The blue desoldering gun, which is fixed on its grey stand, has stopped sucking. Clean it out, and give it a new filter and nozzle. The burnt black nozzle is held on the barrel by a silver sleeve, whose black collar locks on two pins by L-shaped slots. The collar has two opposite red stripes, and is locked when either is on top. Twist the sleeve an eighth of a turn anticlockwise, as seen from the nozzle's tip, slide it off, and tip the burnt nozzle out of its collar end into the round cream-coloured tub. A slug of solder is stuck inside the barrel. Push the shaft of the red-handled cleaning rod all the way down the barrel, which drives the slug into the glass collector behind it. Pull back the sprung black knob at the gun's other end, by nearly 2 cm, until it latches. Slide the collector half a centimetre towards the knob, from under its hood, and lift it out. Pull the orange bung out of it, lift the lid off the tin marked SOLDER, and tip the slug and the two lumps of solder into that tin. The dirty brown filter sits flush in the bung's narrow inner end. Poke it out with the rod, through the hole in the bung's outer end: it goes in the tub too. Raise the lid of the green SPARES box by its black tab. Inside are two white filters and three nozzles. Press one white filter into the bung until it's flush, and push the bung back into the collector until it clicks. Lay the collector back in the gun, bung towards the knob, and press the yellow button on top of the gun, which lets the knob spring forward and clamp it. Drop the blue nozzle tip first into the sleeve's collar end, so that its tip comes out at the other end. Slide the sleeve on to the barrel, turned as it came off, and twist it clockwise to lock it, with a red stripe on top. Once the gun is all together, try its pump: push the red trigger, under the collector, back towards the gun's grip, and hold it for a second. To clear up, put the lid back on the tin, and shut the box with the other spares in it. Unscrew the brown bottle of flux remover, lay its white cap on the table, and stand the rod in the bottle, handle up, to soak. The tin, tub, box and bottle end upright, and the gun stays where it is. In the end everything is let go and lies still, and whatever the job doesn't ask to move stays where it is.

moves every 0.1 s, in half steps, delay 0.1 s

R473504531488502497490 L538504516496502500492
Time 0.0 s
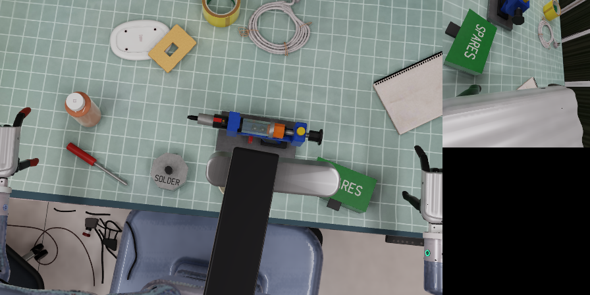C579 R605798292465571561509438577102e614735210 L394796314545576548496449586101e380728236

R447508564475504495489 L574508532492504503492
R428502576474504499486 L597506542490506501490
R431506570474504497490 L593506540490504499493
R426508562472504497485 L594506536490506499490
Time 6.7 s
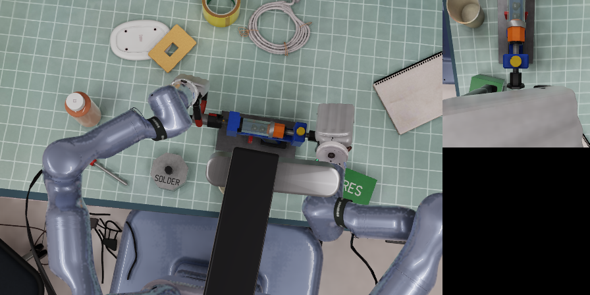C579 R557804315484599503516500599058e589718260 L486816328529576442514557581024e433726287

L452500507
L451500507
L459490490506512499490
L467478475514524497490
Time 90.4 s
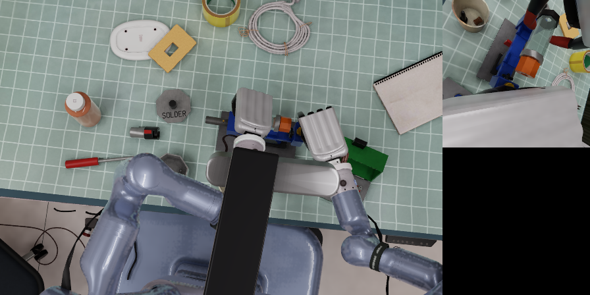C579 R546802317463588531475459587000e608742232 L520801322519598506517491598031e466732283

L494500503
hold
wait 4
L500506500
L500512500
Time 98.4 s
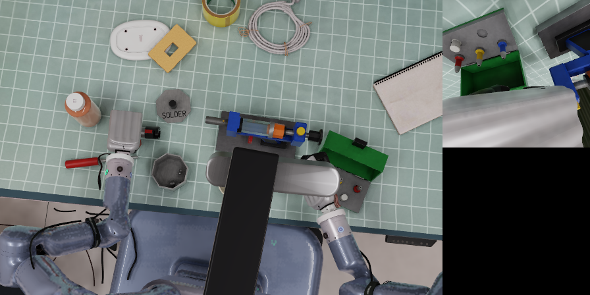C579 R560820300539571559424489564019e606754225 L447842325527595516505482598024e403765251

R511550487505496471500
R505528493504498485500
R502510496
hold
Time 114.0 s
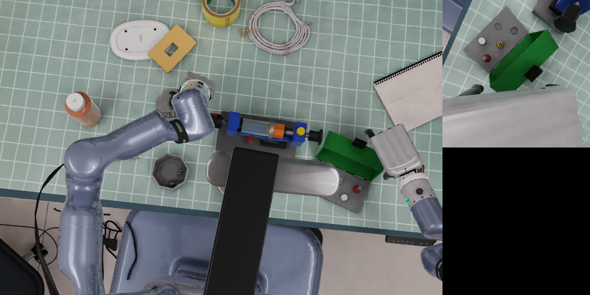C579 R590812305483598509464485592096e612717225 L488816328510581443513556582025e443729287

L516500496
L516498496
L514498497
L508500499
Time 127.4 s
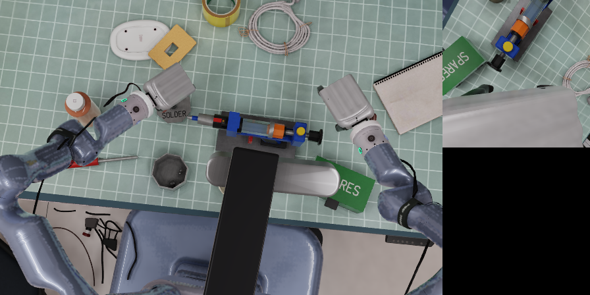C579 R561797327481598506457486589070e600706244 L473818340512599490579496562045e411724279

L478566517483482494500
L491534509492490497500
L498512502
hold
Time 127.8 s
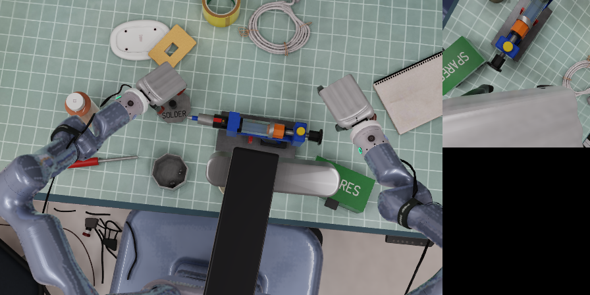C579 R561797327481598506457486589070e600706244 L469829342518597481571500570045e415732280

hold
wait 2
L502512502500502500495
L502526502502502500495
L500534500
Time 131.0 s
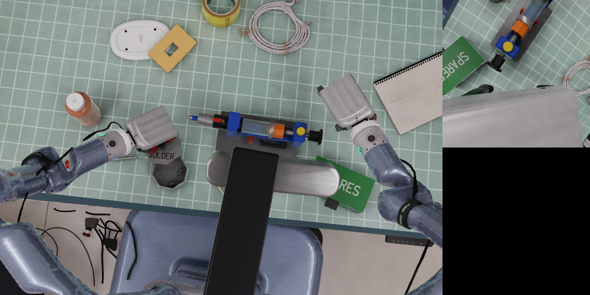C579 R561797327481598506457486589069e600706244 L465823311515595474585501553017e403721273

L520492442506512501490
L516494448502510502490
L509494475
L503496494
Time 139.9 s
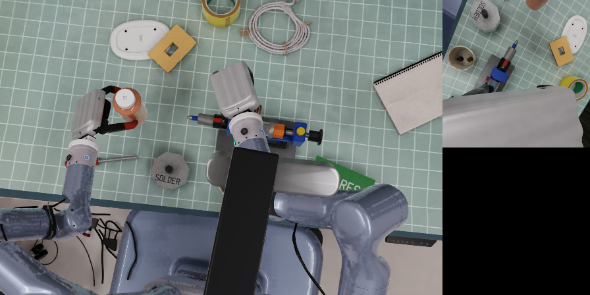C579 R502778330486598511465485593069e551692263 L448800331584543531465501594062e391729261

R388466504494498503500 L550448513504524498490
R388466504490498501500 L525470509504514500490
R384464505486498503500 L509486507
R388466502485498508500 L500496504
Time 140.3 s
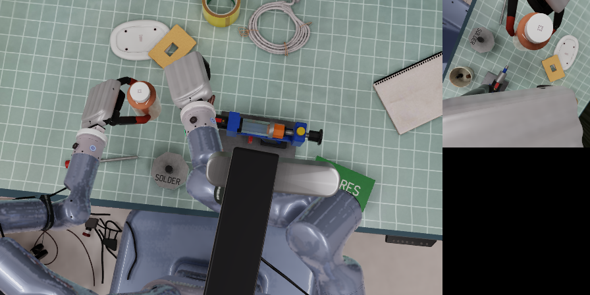C579 R480771332488599506464490593069e535691261 L456793332588542522475500597062e393723264

R398470501483498508500 L500496502
R420478503487498505500 L502496502
R432482501489500507500 L502496502
R466494500492502503500 L502496502
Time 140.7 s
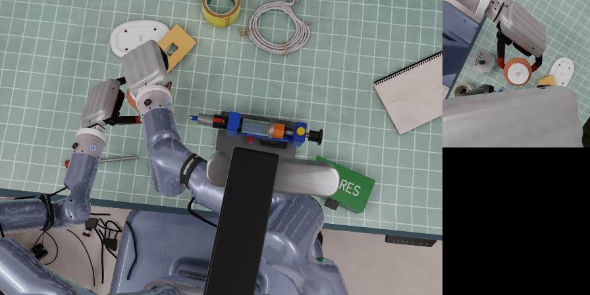C579 R462765333486599496462498592069e525696260 L456793332588542522475500597062e393723264

R486500498 L502496502
R500502498 L500496502
hold
hold
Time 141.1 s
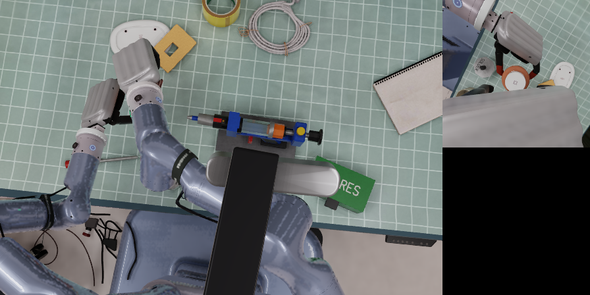C579 R459765333485599494463500593069e522698260 L456792332588542523475500597062e393723264

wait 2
R500512498
R500526498500500502500
R500534500500498502494
R504536502500498500494
R504530500500500500495
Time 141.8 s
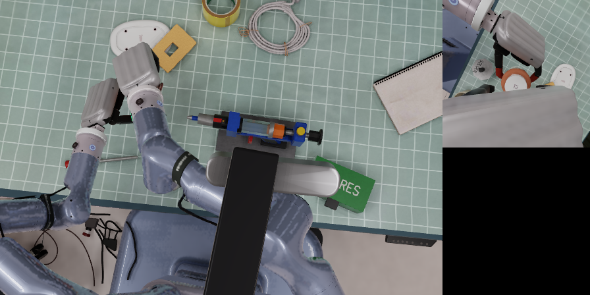C579 R458769332483598494462499593065e522699260 L456792332588542523475500597062e393722264

R504528500
R502524500
R502522500
R502514500500500500460
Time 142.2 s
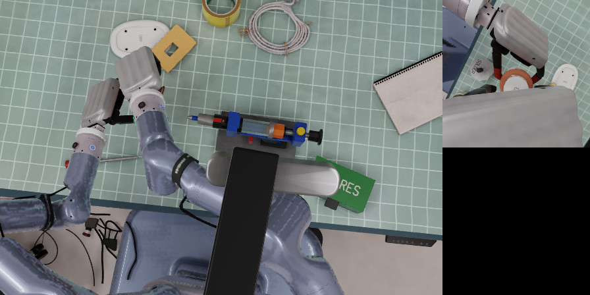C579 R458774332483598494462499593060e522701261 L456792332588542523475500597062e393722264

R504508502500500500460
R504504502500500500466
R504504502500500500466
R504504502500500500466
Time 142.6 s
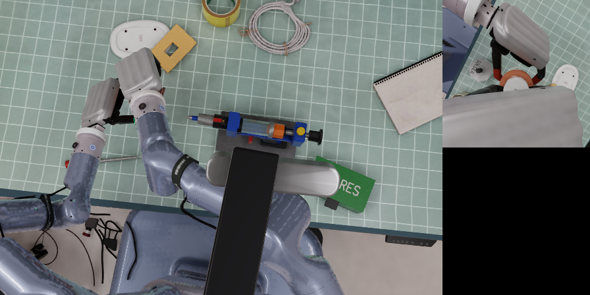C579 R458774332482598494462499593038e522701261 L456792332588542522475500597062e393722264

R504504502
R504504502
R504502502
R504502502
R504504502
R502502502
R502502502
R504502500
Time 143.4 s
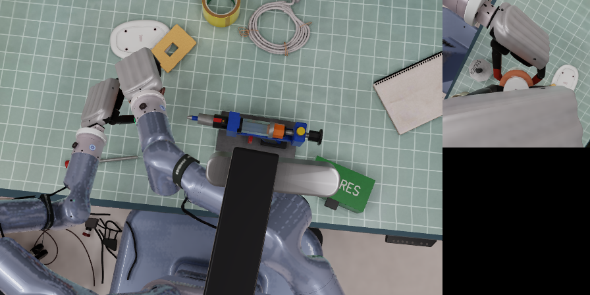C579 R458775332482598494462499592038e522701261 L456792332588542523475500597062e392722263

R502502500500490498490 L502500500500514500490
R502500500500480498490 L502500502498526500490
R500500500500476500490 L498500502500532504490
R500500498500476502490 L498500502500532504490
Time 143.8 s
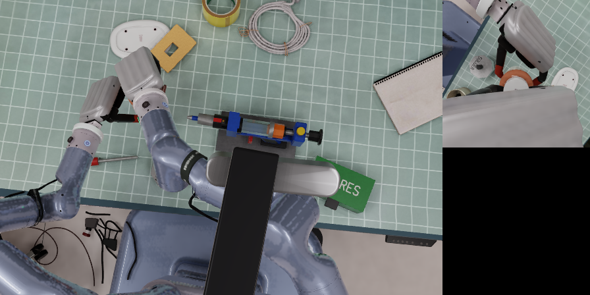C579 R458775332484598493453499588038e526701263 L456793333590541512487501599062e391720261

R498500498500476502490 L498500502500532504490
R498498500500476500490 L498498504502532504490
R500498500500476502490 L498498504502532504490
R500500500498478502490 L500500504502530504490
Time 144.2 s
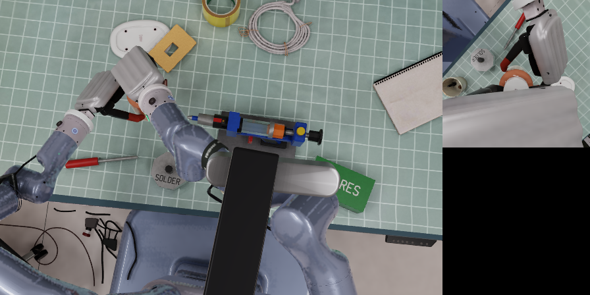C579 R458774332486599491438499578038e533701265 L456792333591541491509502600062e389718258

R502500502500478502490 L503500506505532506490
R500498502498480504490 L503498506504532504490
R500498502498478502490 L502498504504534502490
R498498500496480504490 L500498504504534502490
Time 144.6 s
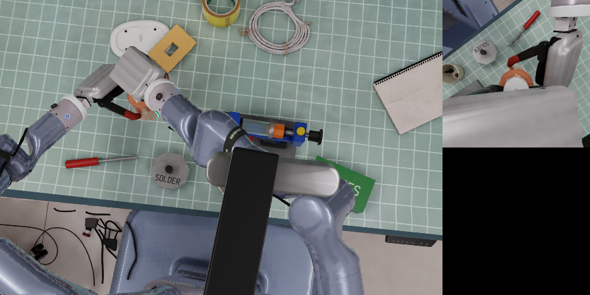C579 R458774332489599490424498565038e539704268 L456793333586542471531502595062e393718264

R500500500494482505490 L502500504504530502490
R500498502494484505490 L504500502502528500490
R500500502494490505490 L504500502502524500490
R500498502496492502490 L502498502502520500490
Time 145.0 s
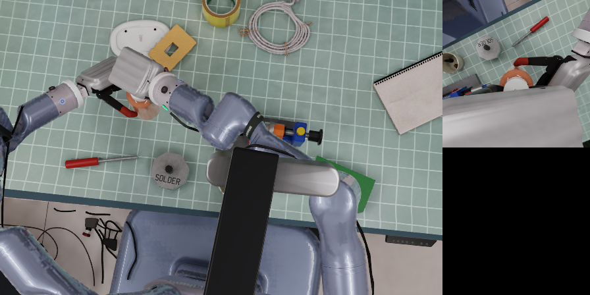C579 R458774332490599487415499552038e544712272 L456793334578542454550502587062e400722271

L504498500502510500490
L504498502
L504496502
R500496504 L502496502
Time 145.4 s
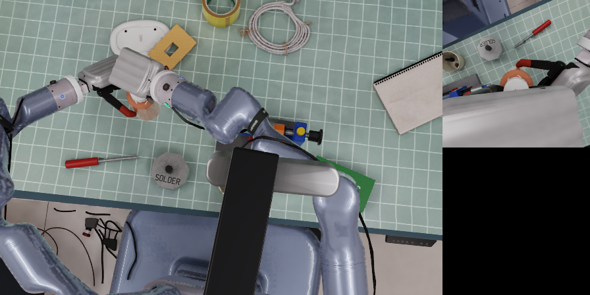C579 R458775331491598485413499550038e545715272 L456793333575543449555502583062e403726274

R500498504 L502496502
L502496502
L502496502
hold
hold
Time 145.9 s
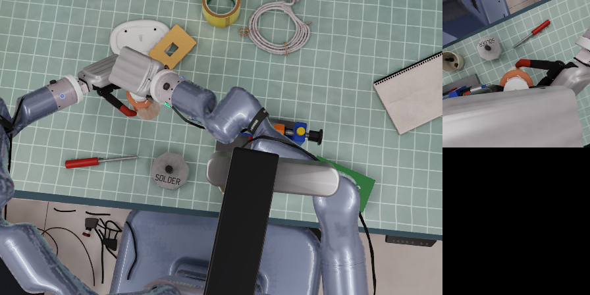C579 R458774332490598485413499550038e545715272 L456793334575543450555502583062e403726274

R500494500
R500488500
R500488498
R500486498
R498484498
R498486498
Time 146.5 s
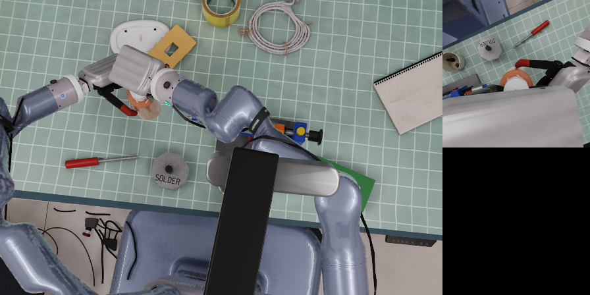C579 R458772332490598485414499550038e545714272 L457792334575543450555501583062e403726274

R498488498
R498492498
R498494498
R498498496
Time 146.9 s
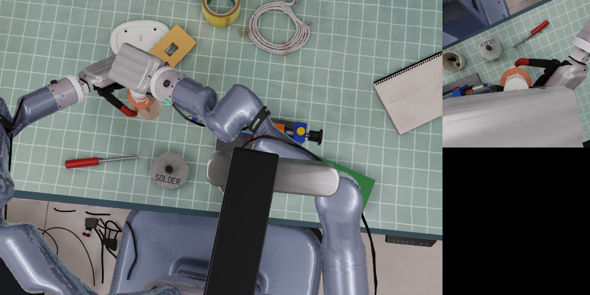C579 R459771332490598486414498551038e545713272 L457792333575543449556501583062e403726274

R495498494
R495498494
R498498496
hold
hold
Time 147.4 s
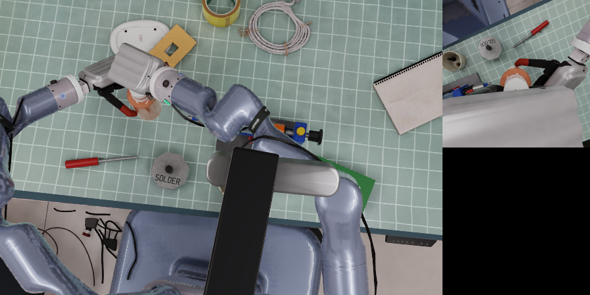C579 R458770332490598486413499550038e546712272 L457792334575543449556501583062e402726273

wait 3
R540482498 L462522502500484500490
R582462495500504500490 L424544504500466498490
R605478505500522498490 L406556504498456498490
R601506505498532496490 L412550506498458498490
R597526506499530490490 L416548505498458496490
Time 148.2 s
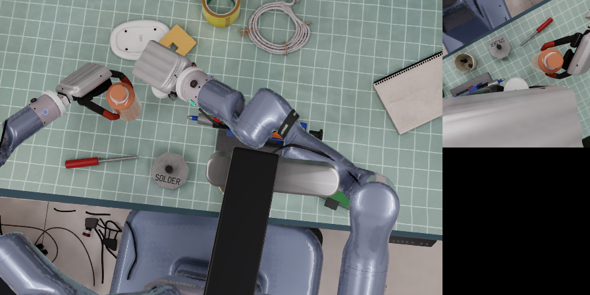C579 R473766330487598484419499559038e558705269 L441801335585543469535501594062e395729266

R594526510501532492490 L414550503500458496490
R595528508499534492490 L416552501500460496490
R597528508499534490490 L416552503500460496490
R606530509499536490490 L432550503500466498490
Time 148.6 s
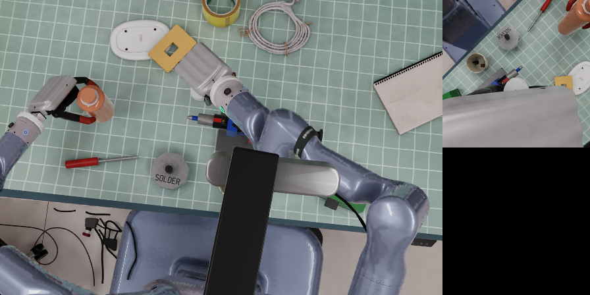C579 R492771331486598484438504578038e565697265 L423812336591542495505500600062e390736257

R612536508499536490490 L450548501500474498490
R613536506499536494490 L478540502500486498490
R611536506502536496490 L492534501
R611536506502534496490 L500530500
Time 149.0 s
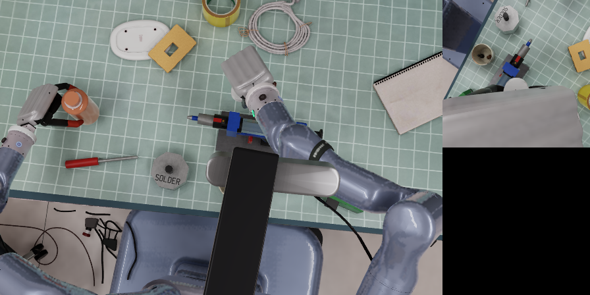C579 R516779332484598487465507593038e572696262 L413822336590541510488501599062e391746253

R611536504502530496490 L504528500
R611536504504530498490 L508526499
R611538504504530500490 L508522499
R609540502504528500490 L508512499
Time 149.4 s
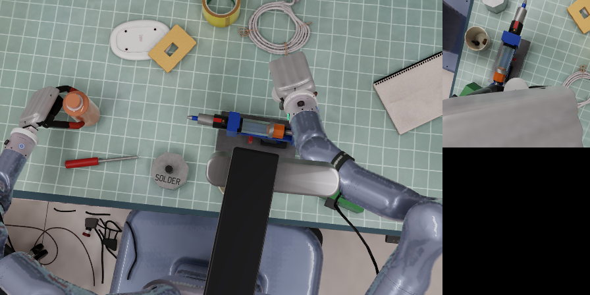C579 R535785333482598492484505599038e579699260 L412827336590541510488501599062e393751254

R607542501504528500490 L508502499
R600548495502526500490 L506498499
R593556490502524500490 L504498500
R585566485502522498490 L504498500
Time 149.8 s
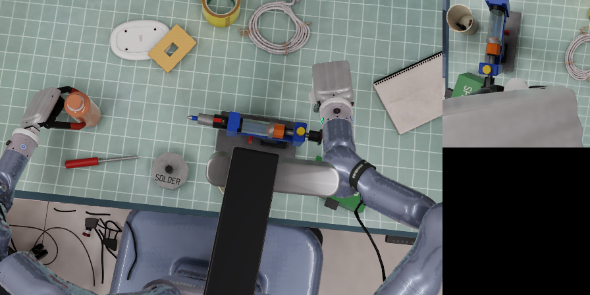C579 R555793333480598499504502600038e587706257 L413828336590541510488501599062e394752254

R578572479500520498490 L504500500
R570580474500518498490 L504500500
R567584473502518498490e529576489
R561592467500516498490e527582485
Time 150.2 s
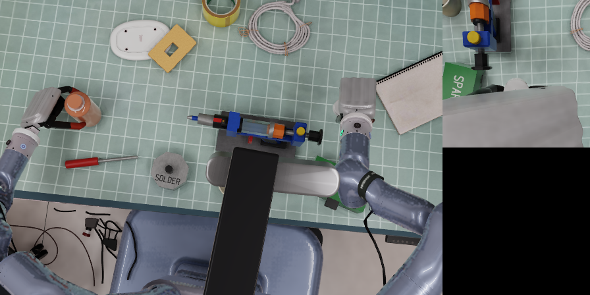C579 R571808329481598504519500598038e593717256 L413827336590541510489501599062e395753254

R559594465500516498490
R559594465502514498490
R559594465500514498490
R543580473500512498490
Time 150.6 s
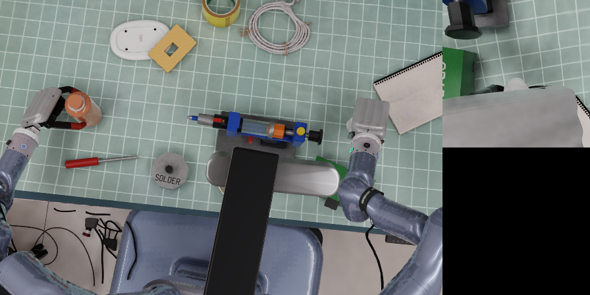C579 R582827323482598507529499596038e597733253 L413827336591541510489501599062e395753254

R526566483500508498490
R511552491
R505542493
R500532498
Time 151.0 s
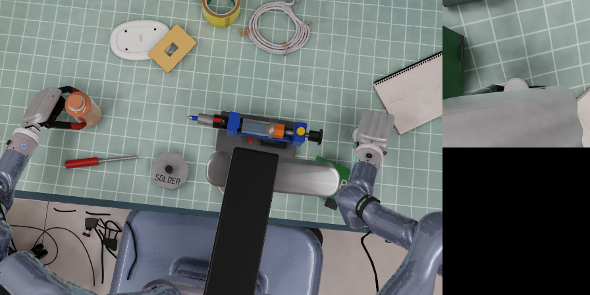C579 R587839320483598508534498594038e596744250 L413827336590541510489501599062e395753254

R500528498
R502518498
R502508496
hold
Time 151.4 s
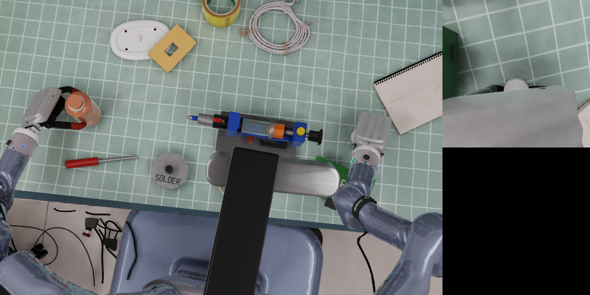C579 R587843320483598508534499594038e595747250 L413827336590541510489501599062e395753254

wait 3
R502500498500500500525 L500502500
R502500498500500500525 L500504500
R500500498500500500520 L498502500500500498540
R500498500500500500506 L498500498500500500540
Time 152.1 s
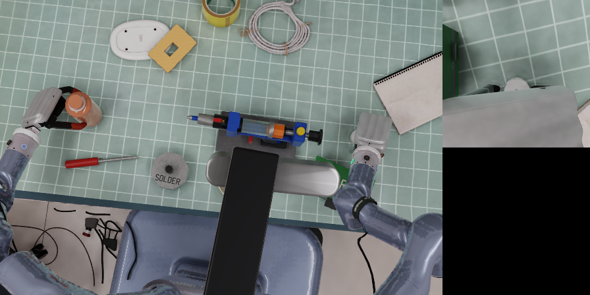C579 R587843320483598507534499594050e595747250 L413828336591541510489501599063e395753254

L498502498500500502528
L496504498498498500505
L494504499
L496502498
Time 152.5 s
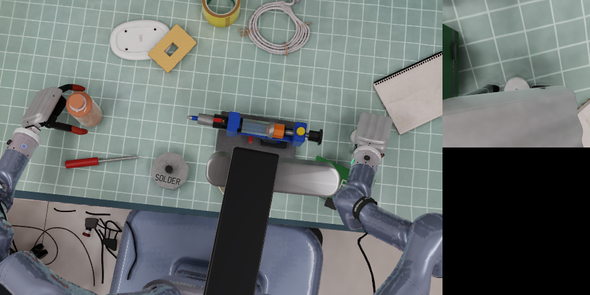C579 R587843320483598508534499594052e595747250 L414828336591541509490500599093e395753254

hold
hold
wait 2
R504470498 L471488493500494500500
R510440495 L442474486500486500500
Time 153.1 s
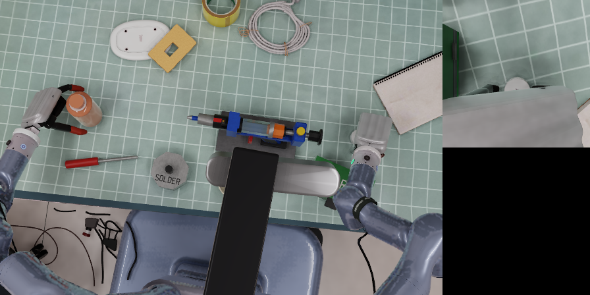C579 R587842319483598507534499594052e595746250 L413827336591541510489501599093e394752253

R511426495 L429470479500484502500
R505428487 L439474476500488502500
R498438484 L465496458499496512486
R500444486 L490514441496502523486
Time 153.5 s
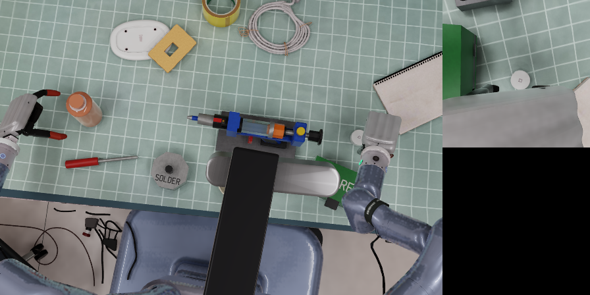C579 R588829317483598507534499594052e600735249 L400823331588544518480500598092e388746248

R499470492 L512530426493506525475
R500490500 L518534424495508529481
L522534427495506527480
L521532433494506523486
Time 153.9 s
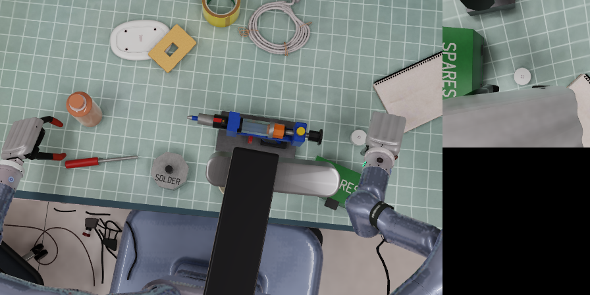C579 R589823315483598508534499594052e601731248 L402830316576564512486499599060e383740239

L518526444496506517485
L515522452496504515490
L509510475497502508500
L505502493
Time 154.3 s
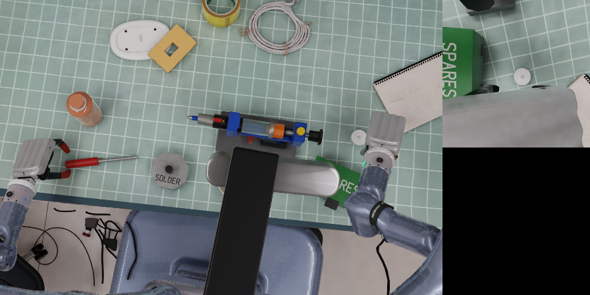C579 R589823316484598508534499594052e601730248 L405835305567574506490500600040e381739233

hold
hold
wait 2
L508510503
L519520504
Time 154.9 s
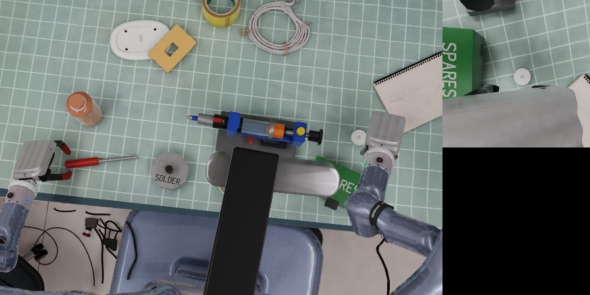C579 R589823316484598508534498594052e601730248 L405836305566575506490500600040e382740232

L525524503502500498495
L525524503502498498495
L521522504
L521518504
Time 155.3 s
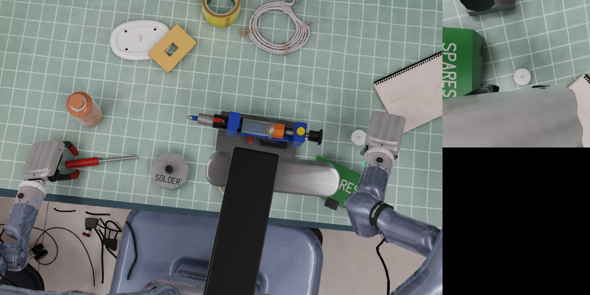C579 R589823316484598508534499594052e601730248 L409840305567574507490499599036e383745232

L514516502
L514514502
L508508503500500500466
L504502502500500500466
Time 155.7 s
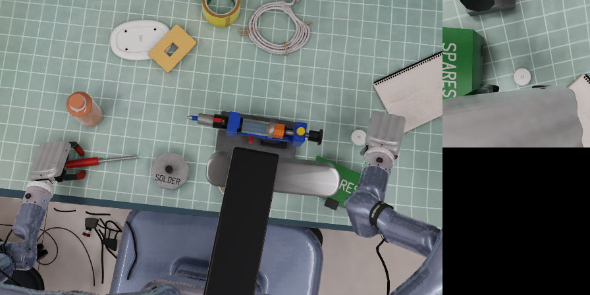C579 R589823316484598508534499594052e601730248 L412843306567574508489499599027e384748233

L502500502500500500485
L502500502500502500485
L502500500500502500485
hold
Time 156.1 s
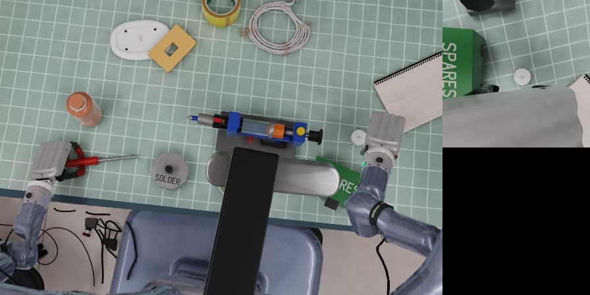C579 R589823316484598508534499594052e601730248 L412843306567574507490499599018e384747233

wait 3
L500470502
L500440504500502504490
L498422516508508517490
L499418524513514527490
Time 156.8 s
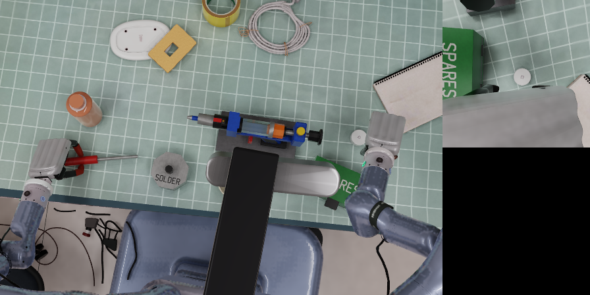C579 R589823316484598508534499594052e601730248 L412836307563577506493498600018e382742232

L504414534516518533490
L504414538518520538490
L509412541518522538490
L509412541518524540490
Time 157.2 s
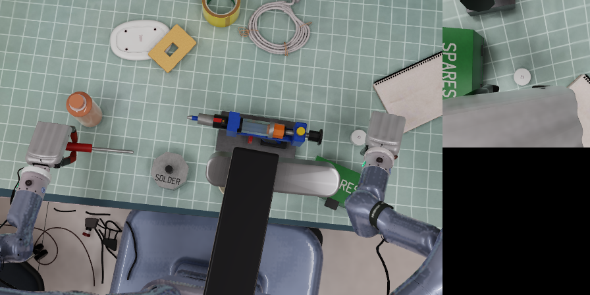C579 R589823316484598508534499594052e601730248 L413819313540591508510487599018e380729233

L507412542520524540490
L507414542520524540490
L504416540519522542490
L506414540518522540490
